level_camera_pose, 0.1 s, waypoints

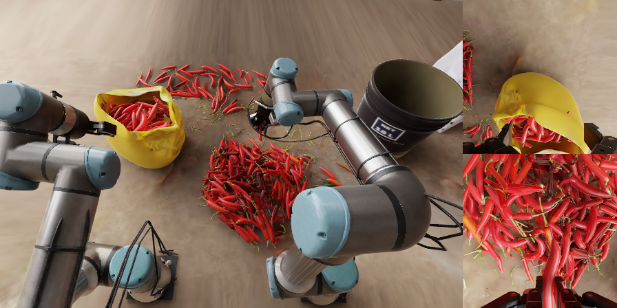R 134 787 666, -12 99 10, -97 -9 -23, 16. L -374 609 484, 0 88 48, -100 0 1, 87. Camera 1031, 2 83 56, 100 -3 0
R534697417488599510403491477016 L406652371500588548400500501087

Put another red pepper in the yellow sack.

R504690421485598513403489477016
